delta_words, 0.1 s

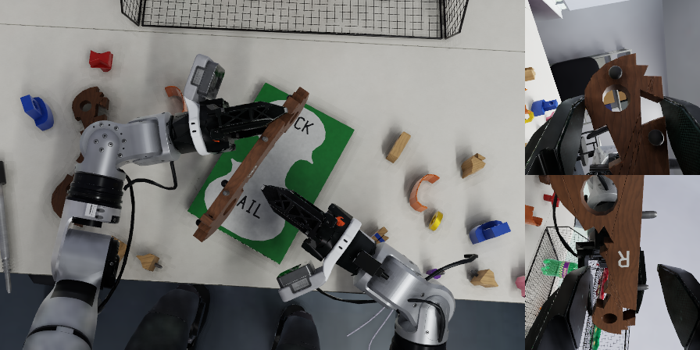R 12 637 128, -81 -1 59, -14 -97 -20, 49. L 21 626 220, 97 -19 12, -17 -97 -19, 51. Camera 823, 0 97 23, 100 0 0

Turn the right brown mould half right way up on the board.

R left 13 down 2 away 9 tipaway 1 cw 1 tipright 1 close 1 L right 0 tipaway 0 close 12
